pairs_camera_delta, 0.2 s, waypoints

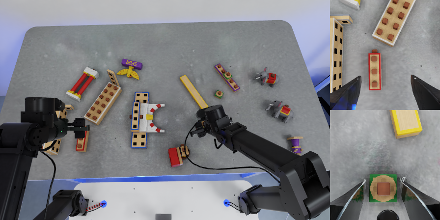R 167 60 881, -15 -8 98, 95 -29 12, 41. L -308 55 688, 1 -2 100, 100 1 -1, 61. Camera 847, 0 -41 -91

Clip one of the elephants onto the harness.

R: position x=+0 y=+0 z=+0 rotation rx=-0.2 ry=+0.3 rz=+0.7 grip=-41 | L: position x=-1 y=+0 z=+0 rotation rx=+0.0 ry=+0.0 rz=-0.1 grip=+1
